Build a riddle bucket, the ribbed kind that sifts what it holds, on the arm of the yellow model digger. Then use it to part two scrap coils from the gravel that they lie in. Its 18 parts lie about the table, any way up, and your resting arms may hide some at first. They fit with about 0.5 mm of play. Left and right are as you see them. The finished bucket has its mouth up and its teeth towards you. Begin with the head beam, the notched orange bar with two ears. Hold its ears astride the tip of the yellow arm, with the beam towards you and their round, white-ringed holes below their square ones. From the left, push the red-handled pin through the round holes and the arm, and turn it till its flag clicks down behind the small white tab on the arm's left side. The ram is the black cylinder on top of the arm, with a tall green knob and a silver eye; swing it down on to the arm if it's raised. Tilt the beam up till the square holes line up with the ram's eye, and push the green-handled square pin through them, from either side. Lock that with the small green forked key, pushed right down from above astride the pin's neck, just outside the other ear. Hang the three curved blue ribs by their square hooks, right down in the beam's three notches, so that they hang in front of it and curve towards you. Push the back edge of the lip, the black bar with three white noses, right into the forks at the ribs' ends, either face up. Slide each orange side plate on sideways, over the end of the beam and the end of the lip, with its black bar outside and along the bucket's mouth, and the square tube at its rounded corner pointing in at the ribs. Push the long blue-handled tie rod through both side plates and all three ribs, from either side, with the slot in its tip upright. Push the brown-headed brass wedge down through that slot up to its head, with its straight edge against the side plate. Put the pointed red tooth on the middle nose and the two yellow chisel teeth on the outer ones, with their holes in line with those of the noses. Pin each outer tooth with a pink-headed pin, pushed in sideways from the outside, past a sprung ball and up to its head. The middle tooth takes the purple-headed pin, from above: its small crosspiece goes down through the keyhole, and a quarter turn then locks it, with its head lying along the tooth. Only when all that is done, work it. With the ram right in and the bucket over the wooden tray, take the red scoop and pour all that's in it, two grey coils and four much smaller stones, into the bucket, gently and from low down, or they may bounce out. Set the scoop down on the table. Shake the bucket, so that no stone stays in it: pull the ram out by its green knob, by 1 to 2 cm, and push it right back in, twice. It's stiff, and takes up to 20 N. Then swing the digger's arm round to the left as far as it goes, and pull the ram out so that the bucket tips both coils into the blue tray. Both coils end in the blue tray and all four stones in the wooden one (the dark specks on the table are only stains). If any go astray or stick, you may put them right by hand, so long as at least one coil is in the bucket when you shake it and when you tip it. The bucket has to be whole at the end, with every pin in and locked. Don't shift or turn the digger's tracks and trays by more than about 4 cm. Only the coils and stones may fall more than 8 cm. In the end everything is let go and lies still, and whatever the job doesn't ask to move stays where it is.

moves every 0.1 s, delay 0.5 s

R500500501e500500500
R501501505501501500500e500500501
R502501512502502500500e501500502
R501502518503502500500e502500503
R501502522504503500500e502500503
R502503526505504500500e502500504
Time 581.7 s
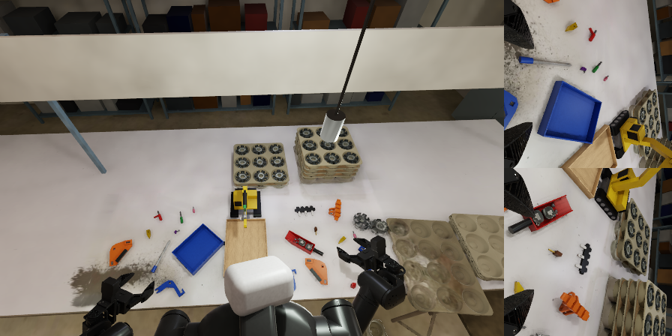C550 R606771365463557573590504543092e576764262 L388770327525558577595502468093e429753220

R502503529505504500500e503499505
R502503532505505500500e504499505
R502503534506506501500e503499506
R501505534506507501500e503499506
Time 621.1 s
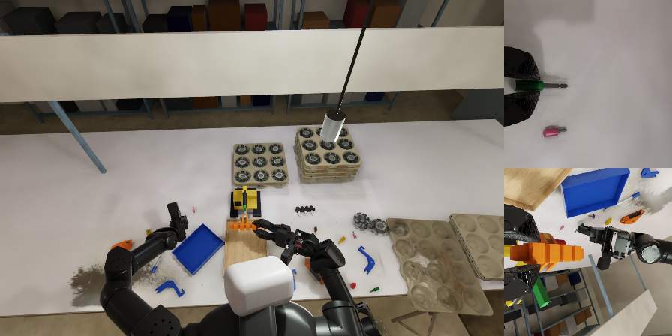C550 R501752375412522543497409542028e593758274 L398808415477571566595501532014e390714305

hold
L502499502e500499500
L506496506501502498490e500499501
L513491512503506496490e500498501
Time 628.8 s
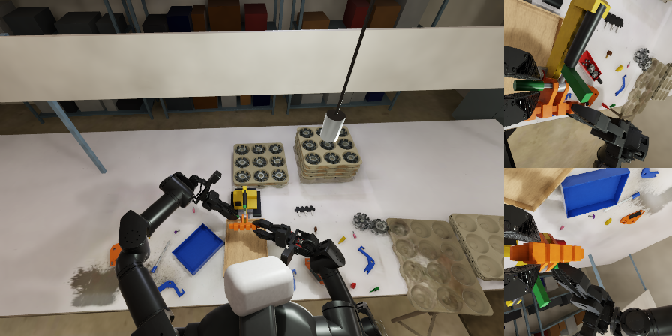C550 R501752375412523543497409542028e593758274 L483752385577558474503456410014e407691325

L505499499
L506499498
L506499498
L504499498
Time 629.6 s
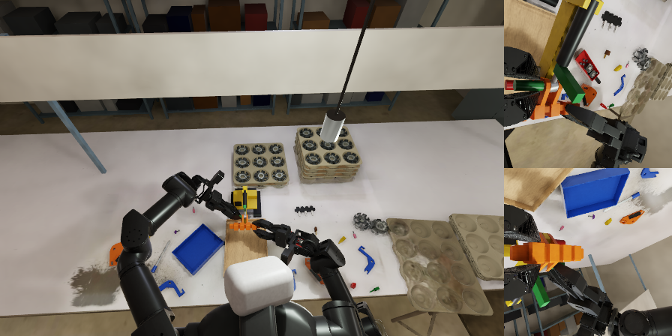C550 R501752375412523543497409542028e593758274 L486752385577558474503456410014e408691325

L503499498
L503499499
L503499499
L502499499
L502499499
L502499499
L502499499
L502499499
L502499499
L502499499500501499522
L502499499500501499522
L502499499500501500519
L499500501500500501507
L498501502
L497501502
L496501502
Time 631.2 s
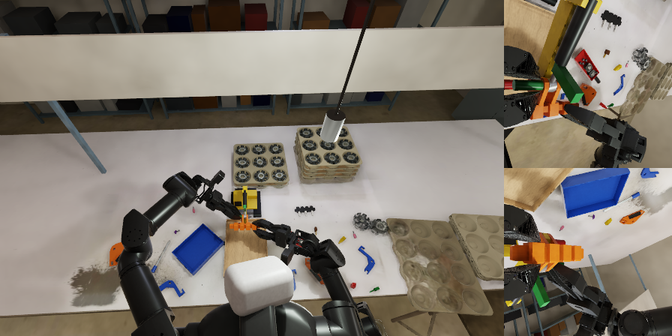C550 R501752375412523543497409542028e593758274 L487752385577557473502456410021e408691326

L496501502
L496501502
L496501502
L496501502
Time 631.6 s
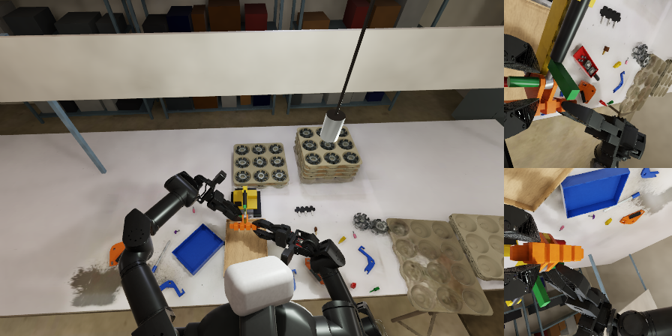C550 R501752375413522543497409542028e593758274 L488751384577557472501455411034e409691326

L497501502
L497501502
L498501501
L498501501
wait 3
L492496504e497502499
L480487509e495505497
L477483511500498499500e493506496
L488489508e495503497
L498497502
hold
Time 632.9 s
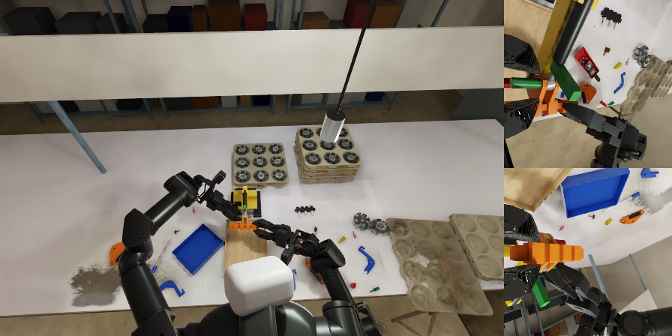C550 R501752375413522543497409542028e593758274 L487751384577558472501456410034e409691326

hold
hold
hold
hold
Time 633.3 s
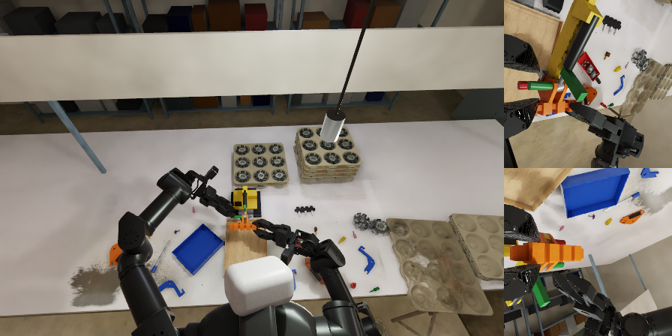C550 R501752375413522543497409542028e593758274 L480747387577558474503456410034e407693325

hold
hold
R500500500500500500521
R500500500500500500521
R500500500500500500519
R500500500500500500509
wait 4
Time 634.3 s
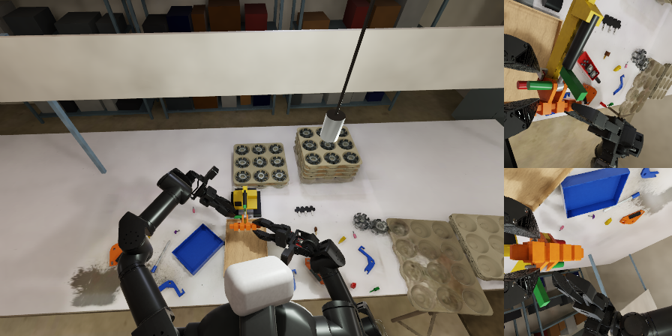C550 R501752375412522543497409542043e593758274 L480747387577558474502456410034e407693325

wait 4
R508498497e503499495
R521495490e510496486
R525496488e513495483
R515500493e508497489
R505502497
R501502499
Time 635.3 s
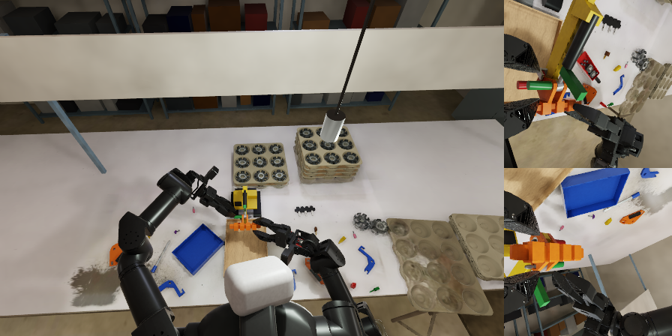C550 R501751375412522543498409542048e594758274 L480747387577558474502456410034e407693325

hold
hold
R518502500508499488500e513492501
R552504502524497466500e536476503
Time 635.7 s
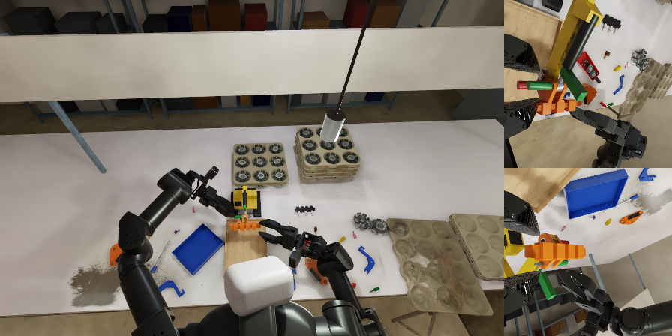C550 R508750372412522543498409542048e598756270 L480747387577558474502456410034e407693325

R563502505527497460500e541471503
R538499505514500478500e522483502
R510498502504500495500
hold
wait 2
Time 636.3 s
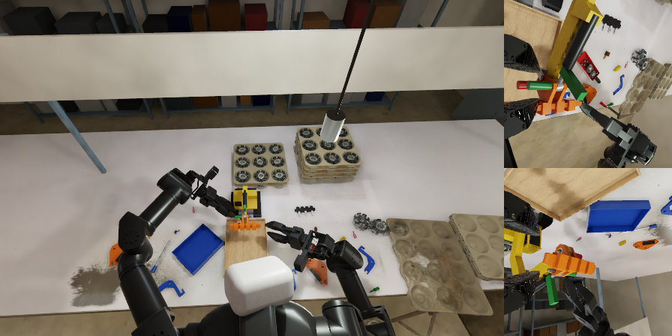C550 R519751372419537546470407522048e604752271 L480747387577558474502456410034e407693325

R513512502497503497500e502498496
R550544504488510491500e508494486
R600583499477518483500e515487473
R646606479468525477500e521479464
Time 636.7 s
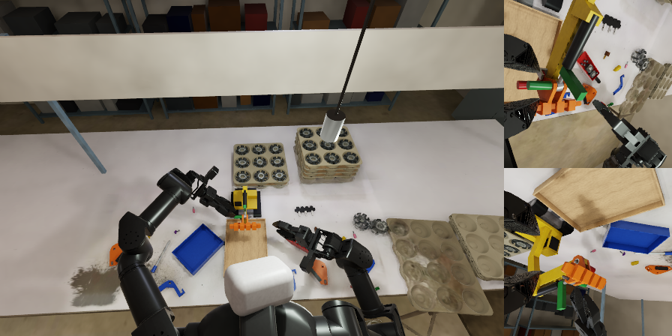C550 R525751373424542549460410515048e609748271 L480747387577558474502456410034e407693325

R599567479479516485500e514485476
R611561459476518484500e515480475
R650568427467523478500e519471470
R613546443476518484500e514478478
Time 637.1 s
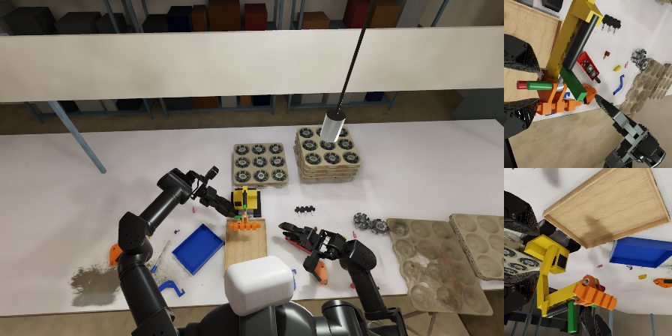C550 R539763374433554550453416528048e611746268 L480747387577558474502456410034e407693325

R599526435478515487500e513477482
R613518415473517484500e515471483
R582510440481513488500e510479488
R555500454487510492500e507484492
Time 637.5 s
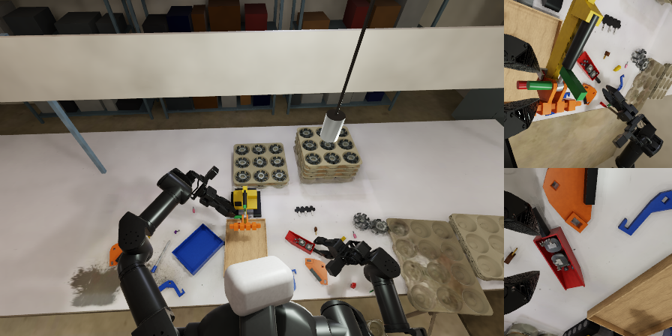C550 R588794362466586538447449568048e617739258 L480747387577557474502456410034e407693325

R542498461489508494500e505487494
R527498476493505496500e503492496
R505499494
hold
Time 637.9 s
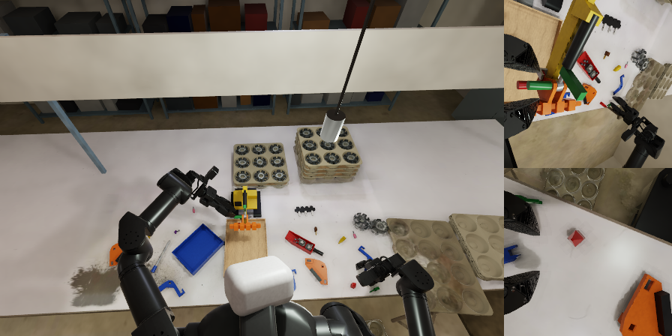C550 R633805336493599511458487590048e623729250 L480747387577557474502456410034e407693325

hold
hold
R500507498500501501482
R500513498500501501482
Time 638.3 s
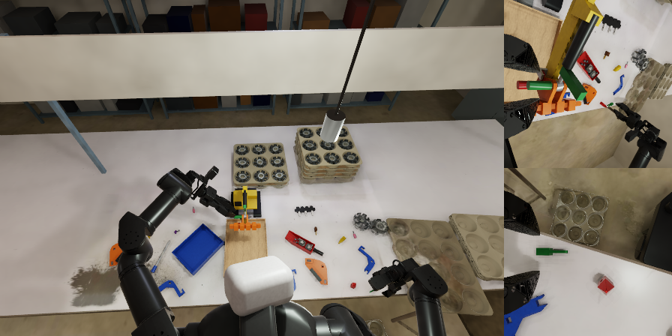C550 R647805324501600500466501594048e625725248 L480747387577557474502456410034e407693325

R499514497499501501486
R498512499500500500491
R499512500500500500495
R499511499
R500508500
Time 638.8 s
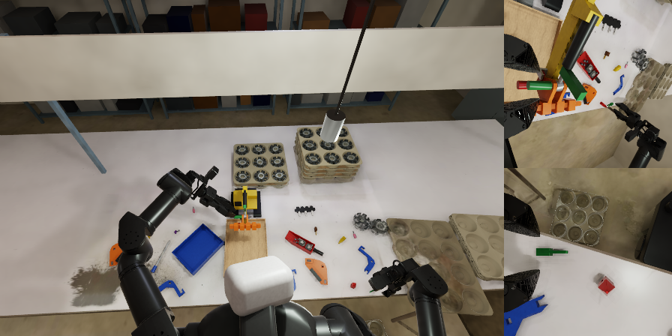C550 R647806324501600500466500594040e625725248 L480747387577557474502456410034e407693325

R500506501
R499504500
R499502500
R499501500500500500472
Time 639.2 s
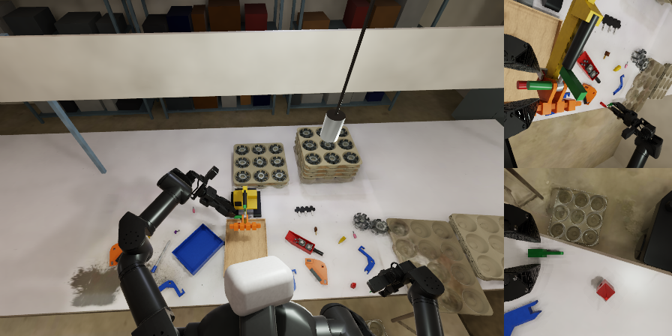C550 R647811324500600500467501594028e625726249 L480747387577557474502456410034e407693325

R499501500500500500472
R500501500500500500481
R500501500500500500489
R500501500500500500489
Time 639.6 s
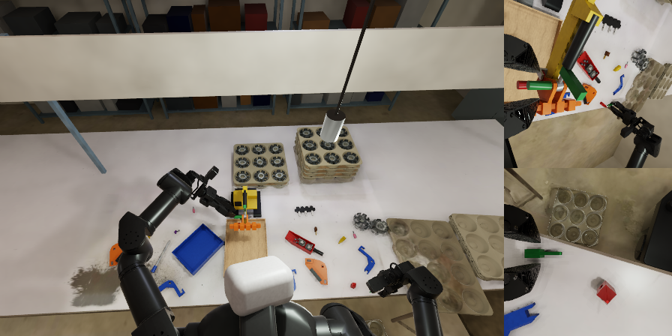C550 R647812324500600499467501594028e625726249 L480747387577557474502456410034e407693325

R500501500500500500489
R500495500
R500489500
R500486500
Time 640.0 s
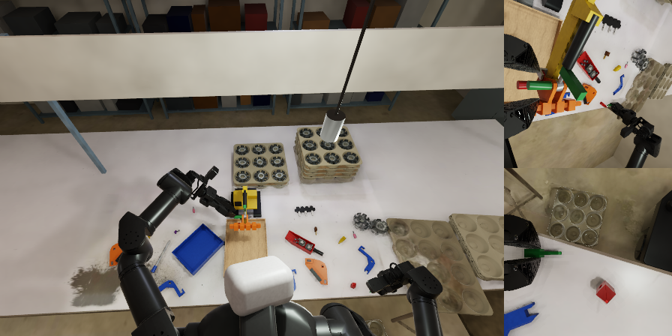C550 R647812324500600499467501594011e625726249 L480747387577557474502456410034e407693325

R500486500
R500486500
R501485500
R501490499
R501496500
Re502495499
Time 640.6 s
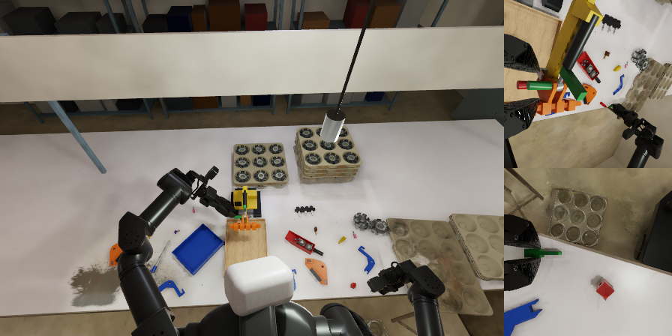C550 R646808324500600499466501594011e625726249 L480747387577557474502456410034e407693325

Re502495499
hold
hold
hold
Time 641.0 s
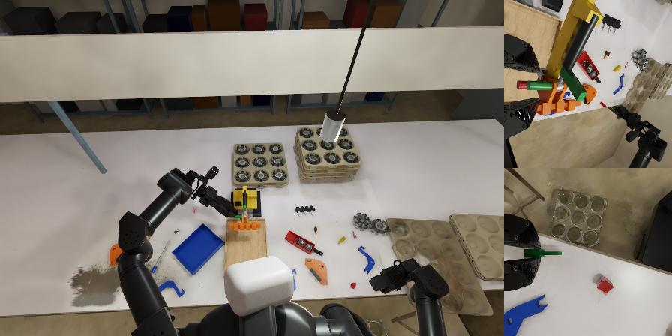C550 R647804324500600500466500594011e625725248 L480747387577557474502456410034e407693325

hold
R483499515505501505490e497505499
R441492552519505517490e490517499
R394472594533509532490e481532501
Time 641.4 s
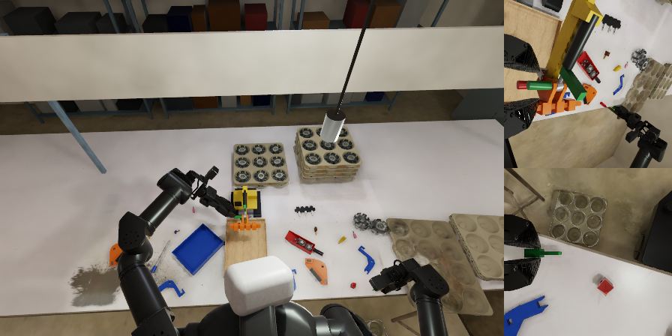C550 R647804324500600499467501594012e625724248 L480747387577557474502456410034e407693325

R368440613540511543490e474541507
R417453570524506527490e483527507
R426440558522505526490e482525509
R421420562524508533490e479528512
R433429546519504527490e481524512
R473469518508501511490e492510507
